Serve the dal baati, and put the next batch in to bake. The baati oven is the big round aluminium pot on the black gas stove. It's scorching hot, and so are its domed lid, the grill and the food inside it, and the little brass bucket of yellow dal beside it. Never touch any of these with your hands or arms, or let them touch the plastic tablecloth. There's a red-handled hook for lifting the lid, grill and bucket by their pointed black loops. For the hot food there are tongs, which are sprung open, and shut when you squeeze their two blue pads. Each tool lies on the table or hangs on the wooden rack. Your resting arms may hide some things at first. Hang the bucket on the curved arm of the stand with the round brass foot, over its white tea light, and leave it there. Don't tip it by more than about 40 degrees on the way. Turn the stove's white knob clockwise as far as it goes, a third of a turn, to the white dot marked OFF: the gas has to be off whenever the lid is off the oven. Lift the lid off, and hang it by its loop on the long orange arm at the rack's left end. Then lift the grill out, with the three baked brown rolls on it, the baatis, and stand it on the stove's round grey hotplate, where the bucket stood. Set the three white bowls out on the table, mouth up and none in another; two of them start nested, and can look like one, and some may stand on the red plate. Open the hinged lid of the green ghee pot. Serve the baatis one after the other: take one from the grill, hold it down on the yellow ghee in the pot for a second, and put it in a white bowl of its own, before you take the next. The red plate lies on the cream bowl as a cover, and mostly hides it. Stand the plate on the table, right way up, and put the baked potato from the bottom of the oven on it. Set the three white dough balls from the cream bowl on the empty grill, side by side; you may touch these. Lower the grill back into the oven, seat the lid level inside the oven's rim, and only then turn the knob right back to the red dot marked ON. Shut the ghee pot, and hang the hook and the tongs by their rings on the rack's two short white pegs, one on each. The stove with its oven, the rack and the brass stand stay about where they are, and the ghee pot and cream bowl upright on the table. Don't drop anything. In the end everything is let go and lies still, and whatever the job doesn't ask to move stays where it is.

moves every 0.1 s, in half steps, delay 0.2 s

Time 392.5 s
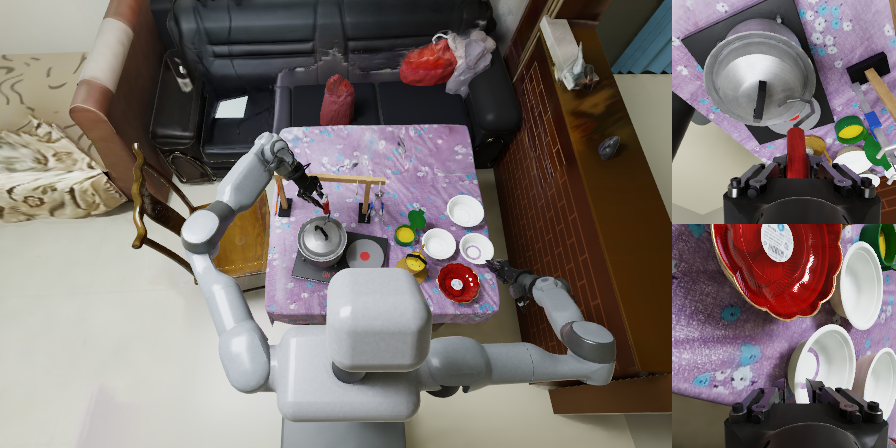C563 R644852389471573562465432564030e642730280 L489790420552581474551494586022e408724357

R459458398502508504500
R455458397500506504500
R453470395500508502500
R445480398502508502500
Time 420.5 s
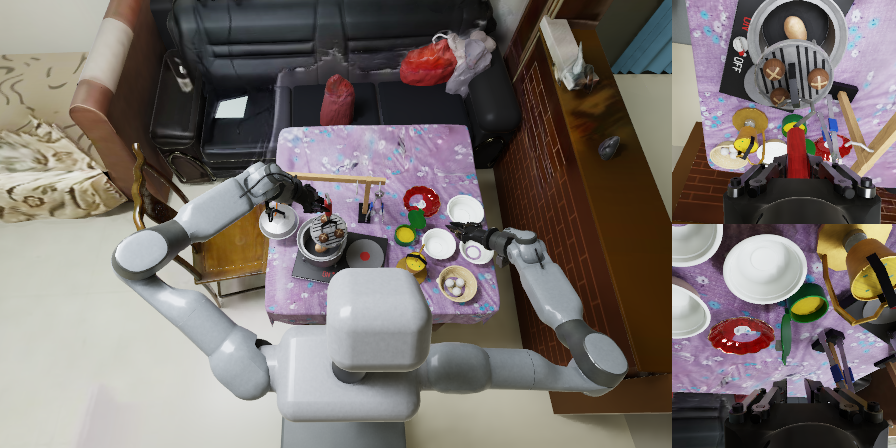C563 R596808412449562560418486445022e643731278 L496768407556581515477498597022e391688331

L558496483500496502490
L565500486500492502490
L566502480500494500490e544468517
L564510482500494500490e550466516
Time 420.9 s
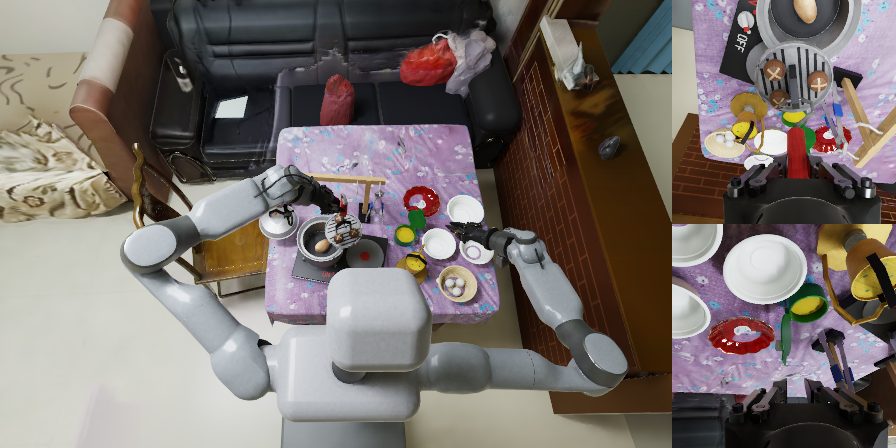C563 R596808412449562560418486445022e643731278 L507766405555582518472498596022e397685334

L563518484500492504490
L558518483500492502490
L556526483500492500490
L556540483500490502490e556488527
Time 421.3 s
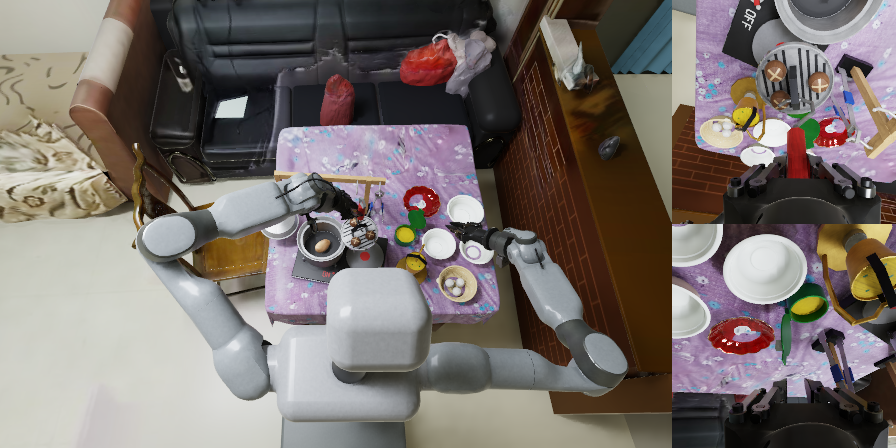C563 R596808412449562560418486445022e643731278 L520768402554582522466498594022e406680339

L552542482500492502490e559486525
L533554488500492502490
L520568496500488502490
L511568491498490502490
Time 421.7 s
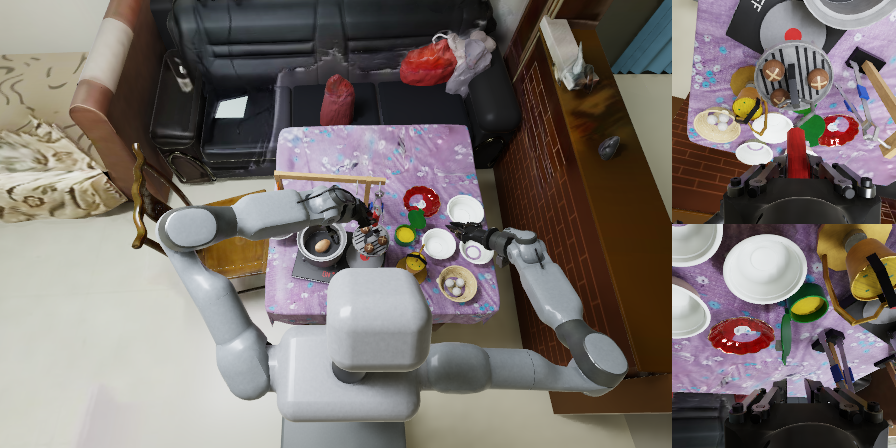C563 R596808412449562560418486445022e643731278 L530777401552581527457497590022e416680345

L497566492498490502490
L482566500500486502490
L479560496500488502490e492538519
L483550494498492500490e490538517
